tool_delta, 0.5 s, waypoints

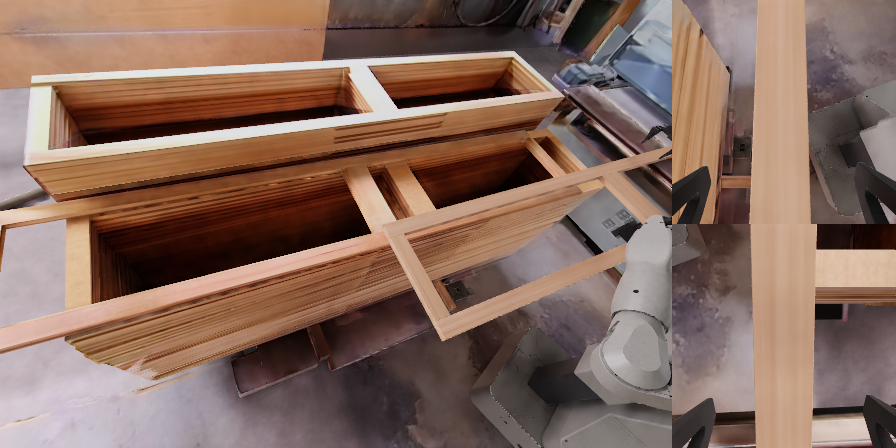R 1510 727 1044, -24 97 -9, -38 -1 92, 90. L 1109 740 523, 58 78 24, 38 0 -93, 89. Base. Camera 1775, 14 82 56, 99 -17 0

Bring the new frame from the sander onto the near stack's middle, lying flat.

R485498512500499501501 L496500518500501500501 B500499500
